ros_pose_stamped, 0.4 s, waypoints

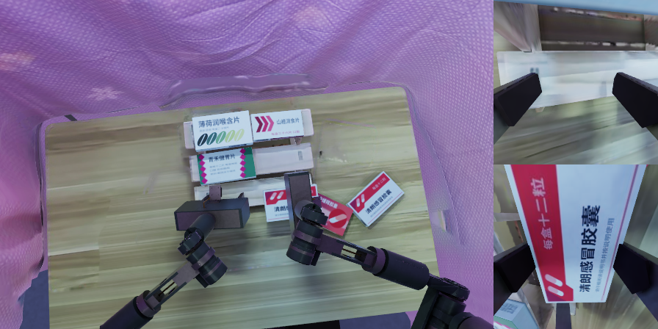R 431 -90 89, 20 0 -98, -98 -2 -20, 72. L 457 75 67, 38 -22 -90, -7 -97 21, 80. Camera 323 35 1099, 21 -2 -98, -10 -99 0
right_pose: {position: {x: 0.4305, y: -0.0900, z: 0.0888}, orientation: {x: -0.711, y: 0.696, z: -0.072, w: 0.074}}
right_gripper: {position: 0.0718}
left_pose: {position: {x: 0.4570, y: 0.0754, z: 0.0670}, orientation: {x: 0.974, y: -0.015, z: 0.195, w: 0.112}}
left_gripper: {position: 0.0800}

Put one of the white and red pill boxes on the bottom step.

right_pose: {position: {x: 0.4379, y: -0.0894, z: 0.0794}, orientation: {x: -0.710, y: 0.696, z: -0.074, w: 0.076}}
right_gripper: {position: 0.0692}
left_pose: {position: {x: 0.4552, y: 0.0770, z: 0.0629}, orientation: {x: 0.975, y: -0.014, z: 0.193, w: 0.112}}
